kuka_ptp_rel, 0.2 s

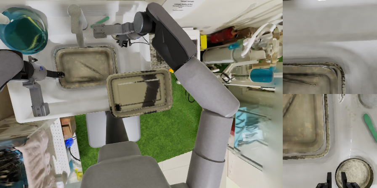R joints 86 15 -111 -51 41 26 58, 535 -38 28, 0 26 -96, 100 0 0, 16. L joints -98 49 127 -88 17 -50 -47, 377 241 16, -14 -12 -98, -4 99 -11, 29. Camera 397 20 738, -17 -21 -96, -4 -97 22

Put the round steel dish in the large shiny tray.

R: PTP_REL {A1 -0.98, A2 -0.24, A3 -0.16, A4 0.97, A5 -0.17, A6 -0.81, A7 -0.44}
R: GRIP(17.6)
L: GRIP(29.7)
